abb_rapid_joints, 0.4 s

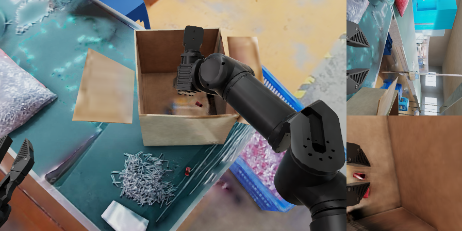R joints -80 -9 91 -40 -131 35 -46, 656 -55 38, 39 3 -92, -8 -99 -7, 30. L joints 50 22 37 -149 42 18 -8, 385 327 238, 98 -16 -15, -16 -99 2, 40. Camera 164 -3 863, 43 -1 -90, 1 -100 2
T_ROB_R: MoveAbsJ [-80.1,-8.5,91.4,-40.0,-130.7,35.0,-45.9], vmax, fine, tool0;
T_ROB_R: g_MoveTo 29.6;
T_ROB_L: MoveAbsJ [50.0,22.2,37.1,-148.6,41.9,17.7,-8.0], vmax, fine, tool0;
T_ROB_L: g_MoveTo 39.6;

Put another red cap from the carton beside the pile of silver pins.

T_ROB_R: MoveAbsJ [-78.8,-7.0,92.2,-37.2,-130.1,34.3,-44.2], vmax, fine, tool0;
T_ROB_R: g_MoveTo 1.4;
T_ROB_L: g_MoveTo 39.9;
